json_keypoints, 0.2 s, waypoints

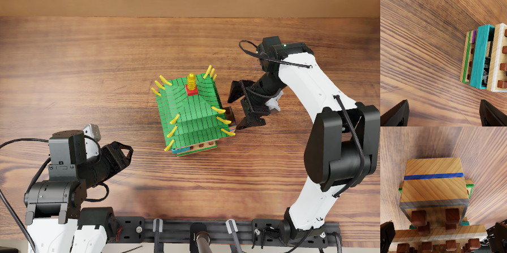R 317 -105 109, -18 48 -86, -97 -24 7, 84. L 176 201 151, 53 -30 -79, 35 -77 53, 59. Camera -7 14 837, 36 2 -93, 2 -100 -1
{"right": {"points": [338.7, -162.5, 212.2, 367.1, -92.3, 105.6, 266.6, -117.0, 113.1]}, "left": {"points": [113.1, 237.2, 246.6, 190.2, 170.2, 172.2, 162.2, 231.6, 130.3]}}

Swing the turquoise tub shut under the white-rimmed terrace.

{"right": {"points": [348.7, -192.4, 247.1, 385.1, -122.6, 142.4, 283.3, -149.1, 142.1]}, "left": {"points": [115.3, 236.8, 255.6, 192.6, 166.9, 183.9, 167.1, 229.3, 140.4]}}
